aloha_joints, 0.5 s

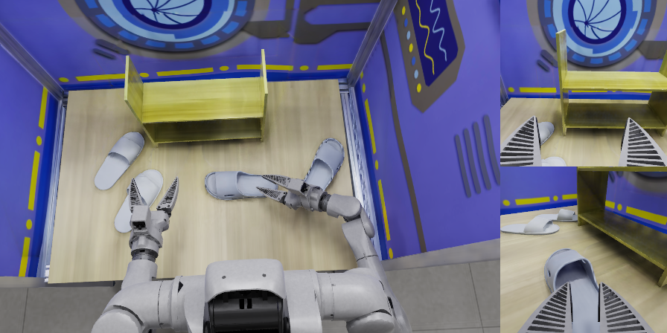R joints -79 -25 1 -108 0 -4 53, 370 -65 90, 42 77 -48, 88 -47 0, 38. L joints 129 -3 -9 -163 -6 17 -6, 333 264 308, 92 1 -38, 0 -100 -1, 119. Camera 27 -14 1398, 30 0 -95, -4 -100 -1
[2.243, -0.053, -0.159, -2.847, -0.101, 0.299, -0.102, 0.99, -1.381, -0.439, 0.009, -1.879, -0.005, -0.077, 0.923, 0.32]

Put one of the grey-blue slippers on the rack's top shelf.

[2.243, -0.053, -0.159, -2.847, -0.101, 0.299, -0.102, 0.99, -1.320, -0.461, 0.001, -1.871, 0.000, -0.129, 0.950, 0.34]
